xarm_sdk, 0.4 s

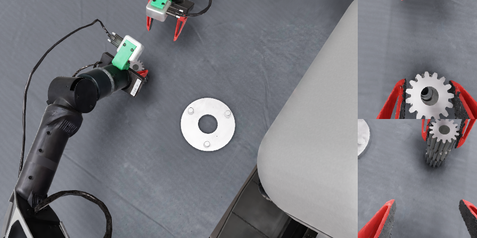R 449 -173 95, -12 63 -77, 99 17 -1, 62. L 456 -61 71, -4 -64 -77, -100 5 1, 42. Camera 221 111 784, 11 -17 -98, -84 -54 0
right.set_servo_cartesian([448.5, -172.6, 95.0, -179.4, -39.8, 99.5])
right.set_gripper_position(577)
left.set_servo_cartesian([455.8, -60.8, 71.4, 179.2, -39.9, -92.3])
left.set_gripper_position(393)

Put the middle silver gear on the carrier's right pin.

right.set_servo_cartesian([448.5, -172.4, 95.2, -179.4, -39.8, 99.5])
right.set_gripper_position(589)
left.set_servo_cartesian([394.4, -48.3, 95.0, 179.0, -40.2, -91.9])
left.set_gripper_position(223)
